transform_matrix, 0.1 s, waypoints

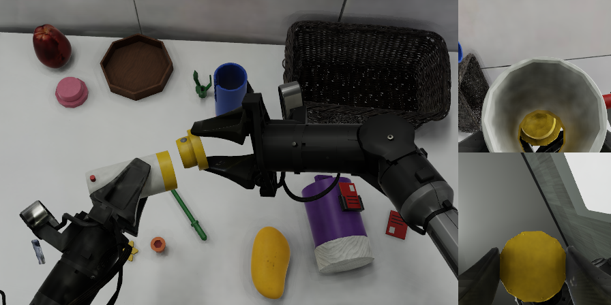R 305 34 324, 7 96 -27, -44 -21 -87, 51. L 256 111 329, 92 -38 2, -6 -9 99, 48. Camera 16 -16 951, 41 3 -91, 7 -100 0
right matrix: 0.895 -0.441 0.072 0.305 -0.182 -0.212 0.960 0.034 -0.408 -0.872 -0.270 0.324; gripper: 0.051
left matrix: 0.380 -0.057 0.923 0.256 0.919 -0.085 -0.384 0.111 0.101 0.995 0.020 0.329; gripper: 0.048

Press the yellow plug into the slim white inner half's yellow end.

right matrix: 0.894 -0.445 0.044 0.295 -0.143 -0.191 0.971 0.041 -0.424 -0.875 -0.234 0.340; gripper: 0.040
left matrix: 0.352 -0.090 0.932 0.257 0.933 -0.042 -0.357 0.121 0.071 0.995 0.069 0.341; gripper: 0.037
